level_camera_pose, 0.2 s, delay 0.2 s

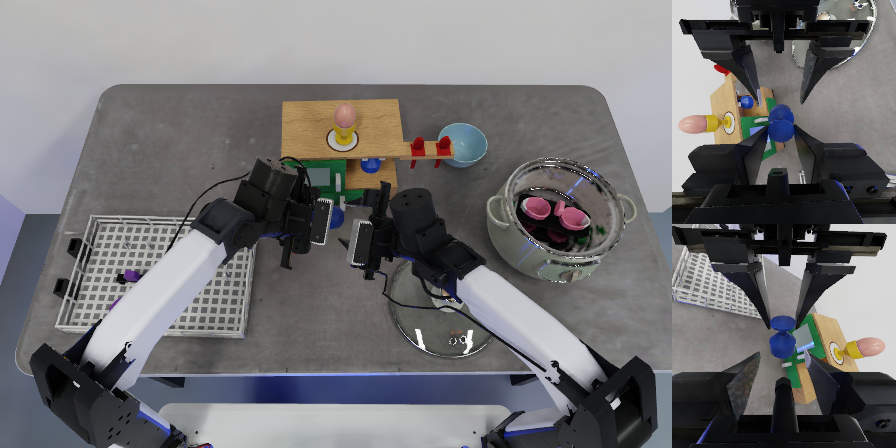R 25 708 369, -64 56 52, 18 -55 81, 61. L -28 695 372, 49 76 42, -18 56 -81, 37. Camera 915, 1 89 46, 100 -1 0
R506677342436556552518445581061 L493674343549576542482556419037

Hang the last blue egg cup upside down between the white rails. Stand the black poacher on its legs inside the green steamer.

R500682348436556552517444581062 L493674343549576542482556419000
